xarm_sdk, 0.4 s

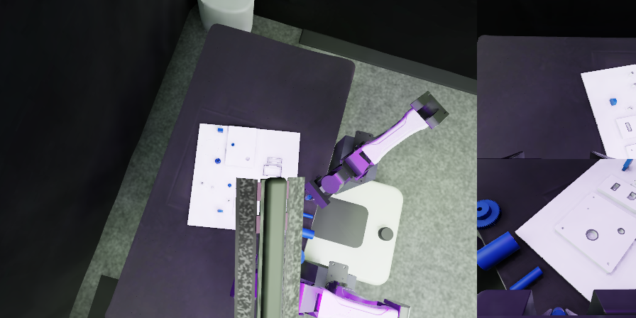R 160 -48 46, 44 55 -71, 78 -62 0, 13. L 334 245 212, 74 -2 -68, -3 -100 0, 73. Camera 382 144 1338, 5 -20 -98, -97 -25 1
right.set_servo_cartesian([160.0, -48.1, 46.3, -179.8, -44.8, 51.5])
right.set_gripper_position(147)
left.set_servo_cartesian([333.8, 245.1, 212.3, -179.9, -47.4, -1.9])
left.set_gripper_position(844)

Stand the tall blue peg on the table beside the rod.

right.set_servo_cartesian([155.8, -51.4, 36.0, -179.9, -44.1, 51.5])
right.set_gripper_position(0)
left.set_servo_cartesian([333.8, 245.1, 212.1, -179.9, -47.3, -1.9])
